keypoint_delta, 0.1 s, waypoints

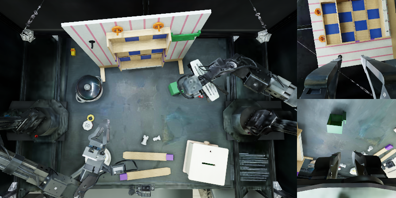R 159 661 107, -46 86 -24, 46 0 -89, 23. L -130 576 -16, 37 13 92, -7 99 -11, 30. Camera 855, 1 99 11, 100 -1 0

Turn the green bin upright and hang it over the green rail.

R512547528467472480462471487 L501500500499496500498505500
